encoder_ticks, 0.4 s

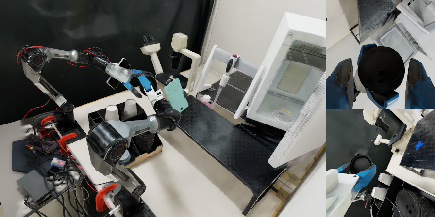R joints 1 63 -42 90 60 95, 277 -14 314, 49 86 -14, 34 -34 -88, 84. L joints 2 66 -41 -88 59 106, 278 5 309, 42 -89 -19, 74 21 64, 96. Camera -299 -654 847, 59 54 -60, 74 -67 12
2059,2767,1570,3077,2730,3131,84,2071,2797,1583,1044,2723,3249,96

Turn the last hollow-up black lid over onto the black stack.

2059,2767,1570,3077,2730,3131,79,2059,2810,1565,1049,2722,3247,83
